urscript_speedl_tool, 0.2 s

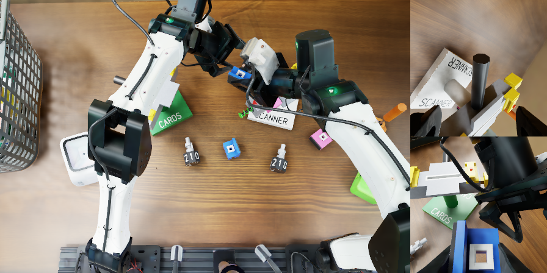R 70 684 354, -74 55 40, 47 -1 88, 34. L 70 757 452, 73 67 14, 56 -70 44, 61. Camera 906, -1 95 30, 100 1 0

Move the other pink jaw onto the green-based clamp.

speedl(in_tool([0.000, 0.000, 0.000, 0.00, 0.00, 0.00]), a=5) # right
rq_move(197) # right
speedl(in_tool([0.012, 0.008, 0.036, 0.02, -0.09, 0.04]), a=5) # left
rq_move(102) # left
